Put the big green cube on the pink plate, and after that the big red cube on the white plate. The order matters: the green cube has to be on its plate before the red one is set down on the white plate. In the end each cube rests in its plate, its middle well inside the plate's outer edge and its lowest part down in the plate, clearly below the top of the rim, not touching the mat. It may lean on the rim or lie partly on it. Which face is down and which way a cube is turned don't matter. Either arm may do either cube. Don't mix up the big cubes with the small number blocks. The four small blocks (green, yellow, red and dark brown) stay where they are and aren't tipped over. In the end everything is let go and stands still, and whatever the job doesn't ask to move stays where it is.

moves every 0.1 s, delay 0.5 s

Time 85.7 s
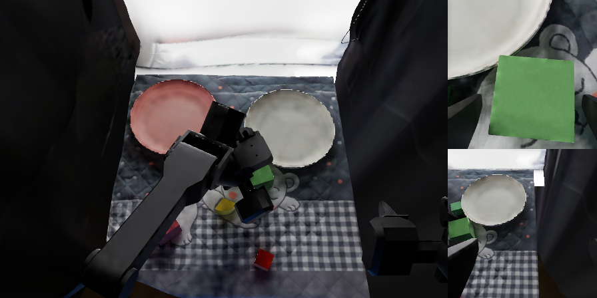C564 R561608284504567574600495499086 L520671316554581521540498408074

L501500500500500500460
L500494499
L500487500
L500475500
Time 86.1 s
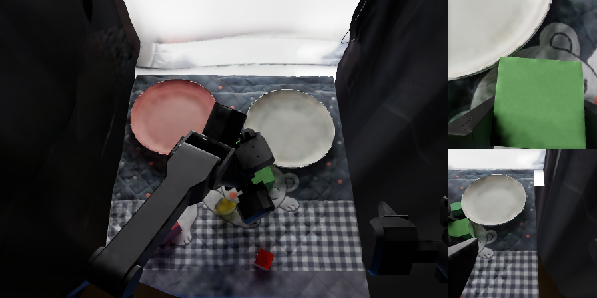C564 R561608284504567574600495499086 L520671316554581521539497408044

L500467500
L499471499
L499477499
L499488500
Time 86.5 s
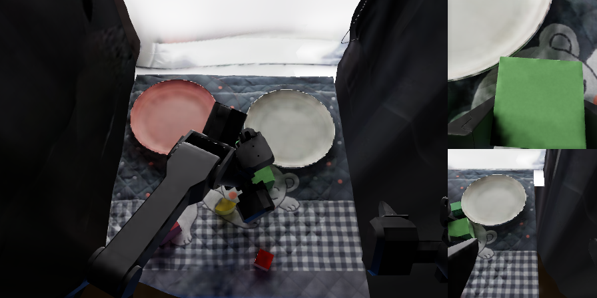C564 R561608284504567574600495499086 L520669316554581521539497408044

L500495500
hold
hold
hold
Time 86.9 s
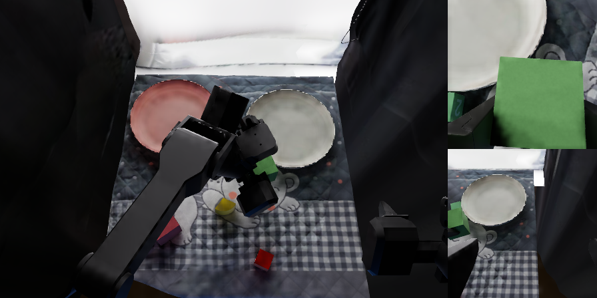C564 R561608284504567574600495499086 L520659316554581521539498408044

hold
L491501507500495499490
L482500513500490499490
L470500521501482499490
L463499525501476499490
L460499528501473499490
L459499529501473499490
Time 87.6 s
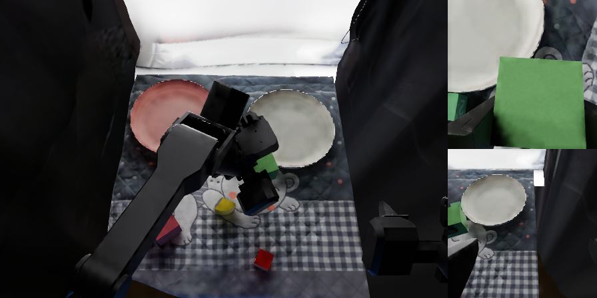C564 R561608284504567574600495499086 L519657316554581522540498408044

L458500529501472498490
L457499529501472498490
L458500528501473498490
L458500528502473499490
